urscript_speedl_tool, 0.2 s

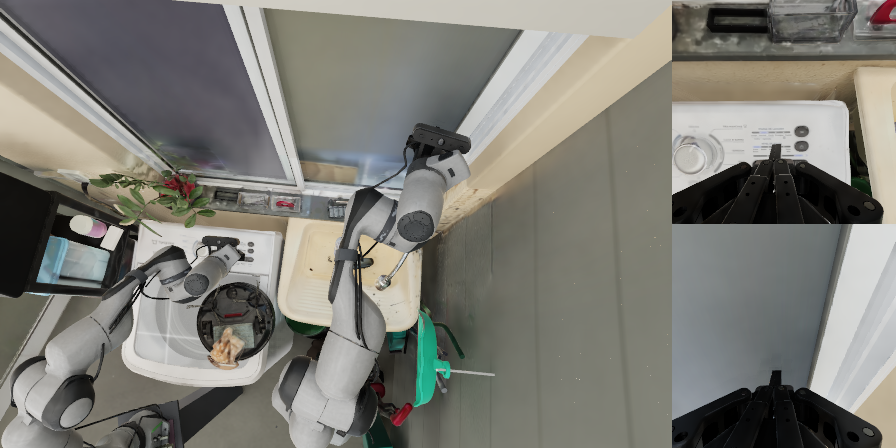R 250 831 434, 30 49 82, 94 -1 -34, 0. L -396 1376 224, 5 89 44, 99 0 -10, 0. Camera 1496, 0 97 23, 100 0 0

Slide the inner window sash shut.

speedl(in_tool([-0.013, 0.038, -0.028, -0.05, -0.06, 0.01]), a=5) # right
rq_move(255) # right
speedl(in_tool([0.000, 0.000, 0.000, 0.00, 0.00, 0.00]), a=5) # left
rq_move(255) # left
